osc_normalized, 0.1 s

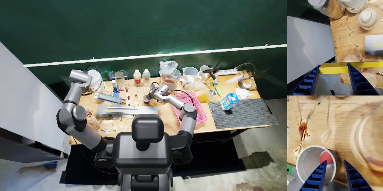R 542 -70 74, 36 27 -89, 20 -96 -20, 34. L 448 474 386, 27 42 -86, -5 -89 -45, 55. Camera -181 -18 1344, 51 1 -86, -1 -100 -2

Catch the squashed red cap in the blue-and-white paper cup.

[-0.013, -0.004, 0.099, -0.005, 0.011, -0.001, 0.31, 0.000, 0.000, 0.000, 0.000, 0.000, 0.000, 0.25]
